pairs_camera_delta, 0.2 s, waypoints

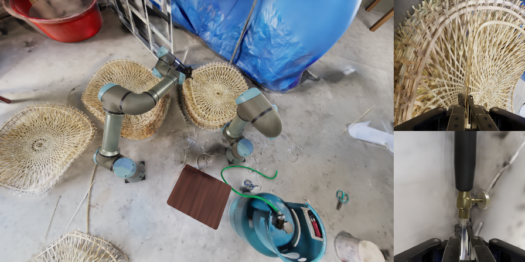R 444 -97 1323, -27 17 95, -83 -54 -14, 10. L -44 -434 1210, 63 30 72, 74 -51 -43, 6. Camera 1164, 9 -38 -92

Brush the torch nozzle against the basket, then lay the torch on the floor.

R: position x=+15 y=-6 z=-24 rotation rx=+0.1 ry=+0.1 rz=-0.1 grip=-9 | L: position x=-6 y=-15 z=-45 rotation rx=+2.5 ry=+5.9 rz=-3.9 grip=-6
